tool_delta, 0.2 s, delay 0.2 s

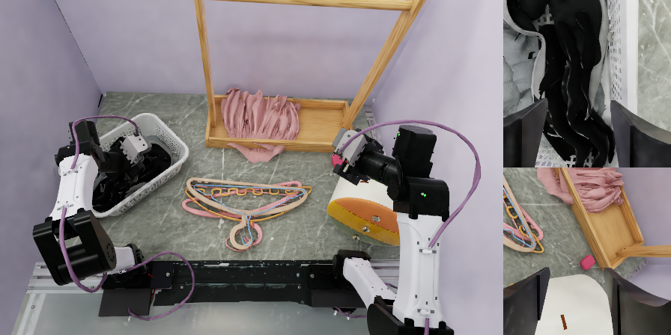R 259 618 413, -52 49 70, 46 -53 71, 57. L -340 819 472, 34 81 48, 62 19 -76, 64. Camera 966, 4 86 52, 100 -4 0

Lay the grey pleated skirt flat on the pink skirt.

R500500500500500500501 L480503531499500499501
